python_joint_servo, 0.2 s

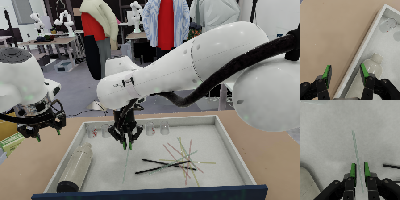R joints 32 38 14 -78 -6 112 50, 517 78 56, -7 0 -100, -5 -100 0, 14. L joints -50 -29 34 -147 47 131 -76, 469 341 158, 37 20 -91, 49 -87 0, 55. Camera -97 -48 556, 89 4 -45, 1 -100 -7
right.servo_j([0.566, 0.660, 0.247, -1.368, -0.112, 1.955, 0.881])
right.gripper.move(0.014)
left.servo_j([-0.873, -0.500, 0.602, -2.564, 0.818, 2.288, -1.319])
left.gripper.move(0.055)

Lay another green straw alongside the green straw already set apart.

right.servo_j([0.530, 0.566, 0.232, -1.522, -0.079, 2.030, 0.932])
